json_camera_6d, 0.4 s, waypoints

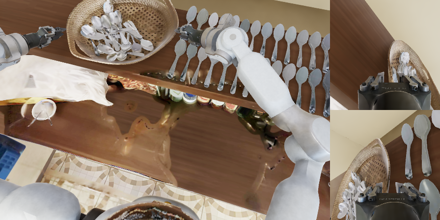R 57 -317 881, -50 -38 78, 65 42 63, 32. L -424 -323 885, 44 -50 74, 66 -38 -65, 31. Camera 1050, 0 -44 -90
{"right": {"position": [0.057, -0.317, 0.881], "rotation": [0.568, -0.822, -0.041, 0.655, 0.421, 0.628], "gripper": 0.032}, "left": {"position": [-0.424, -0.323, 0.885], "rotation": [-0.613, -0.774, -0.161, 0.656, -0.385, -0.650], "gripper": 0.031}}

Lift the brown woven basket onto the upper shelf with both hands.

{"right": {"position": [0.071, -0.290, 0.799], "rotation": [0.596, -0.799, -0.082, 0.594, 0.370, 0.714], "gripper": 0.032}, "left": {"position": [-0.448, -0.290, 0.807], "rotation": [-0.635, -0.744, -0.207, 0.609, -0.317, -0.727], "gripper": 0.032}}
